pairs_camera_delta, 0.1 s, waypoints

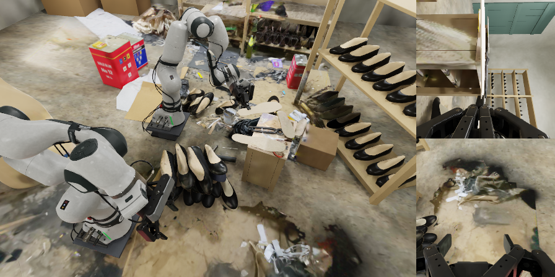R -114 265 712, 48 69 54, -27 70 -66, 89. L 240 -177 1370, 27 72 -64, 0 -67 -74, 2. Camera 1233, 0 -67 -74

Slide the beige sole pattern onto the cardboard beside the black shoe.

L: position x=-3 y=-7 z=+6 rotation rx=-0.1 ry=+0.0 rz=+0.4 grip=-2
